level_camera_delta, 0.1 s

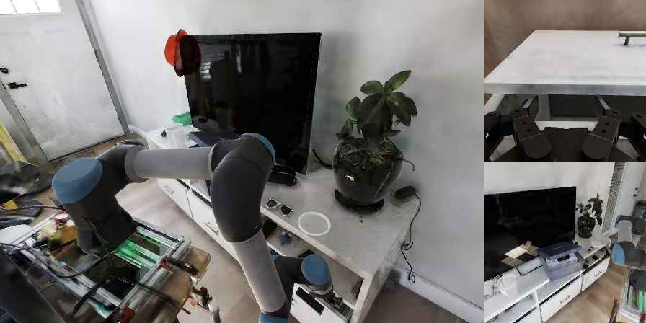R 235 902 485, 25 94 23, -68 0 73, 68. Camera 678, -4 52 85, 100 8 0

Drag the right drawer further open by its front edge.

R489509496498500503500
